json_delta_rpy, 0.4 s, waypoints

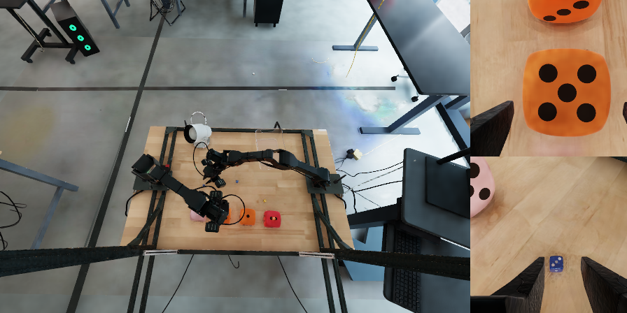R -6 186 57, -43 63 -64, 83 56 0, 27. L -191 95 110, -2 -34 -94, -100 5 0, 79. Camera -319 29 1056, 42 -1 -91, 2 -100 1

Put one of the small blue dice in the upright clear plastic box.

{"right": {"position": {"x": -2.4, "y": 2.6, "z": -6.4}, "rotation": {"roll": 0.2, "pitch": -0.1, "yaw": -0.1}}, "left": {"position": {"x": -1.0, "y": 3.2, "z": 6.8}, "rotation": {"roll": -0.1, "pitch": 0.0, "yaw": 0.1}}}
